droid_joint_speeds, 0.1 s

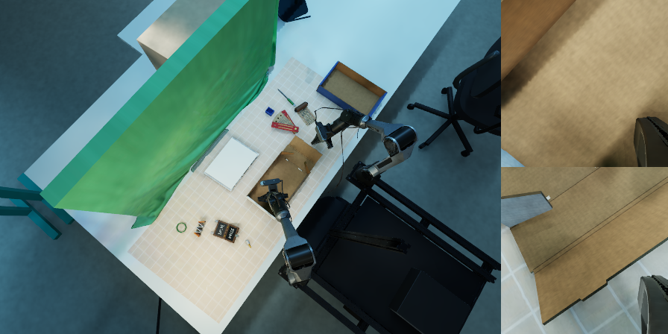R joints -19 97 -45 49 52 -108, 298 -262 62, 22 54 -81, 84 -53 -13, 0. L joints -37 107 -61 -2 37 12, 301 86 15, 13 -13 -98, -69 -72 0, 0. Camera 319 238 1218, 13 -16 -98, -78 -63 0

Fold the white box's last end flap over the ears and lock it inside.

[0.12, -0.02, 0.05, 0.08, -0.08, 0.04, 1.00, 0.00, 0.00, 0.00, 0.00, 0.00, 0.00, 1.00]
